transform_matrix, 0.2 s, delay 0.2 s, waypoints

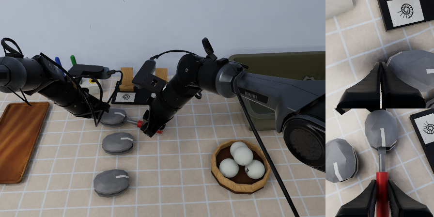R 447 73 24, 15 48 -86, 94 -35 -3, 18. L 494 207 16, 36 -28 -89, -34 -93 15, 0. Camera 10 27 525, 70 1 -71, -1 -100 -2
right matrix: 0.316 0.936 0.153 0.447 0.802 -0.349 0.485 0.073 0.508 -0.030 -0.861 0.024; gripper: 0.018
left matrix: 0.868 -0.340 0.363 0.494 -0.246 -0.928 -0.280 0.207 0.432 0.154 -0.889 0.016; gripper: 0.000

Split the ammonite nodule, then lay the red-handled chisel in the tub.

right matrix: 0.311 0.938 0.155 0.431 0.805 -0.346 0.481 0.038 0.504 -0.025 -0.863 0.025; gripper: 0.000
left matrix: 0.866 -0.337 0.370 0.496 -0.241 -0.929 -0.280 0.215 0.438 0.153 -0.886 0.065
